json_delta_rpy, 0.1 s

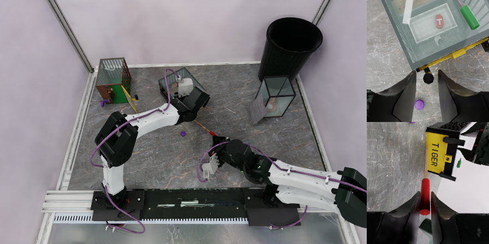R 214 -92 125, 62 63 -47, 39 27 88, 13. L 386 31 125, 80 14 -58, 15 -99 -2, 29. Camera -176 1 949, 50 4 -86, 0 -100 -4

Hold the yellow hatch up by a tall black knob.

{"right": {"grip": 0.00}, "left": {"position": {"x": -7.1, "y": 0.8, "z": 9.2}, "rotation": {"roll": 0.1, "pitch": -0.1, "yaw": 0.6}}}
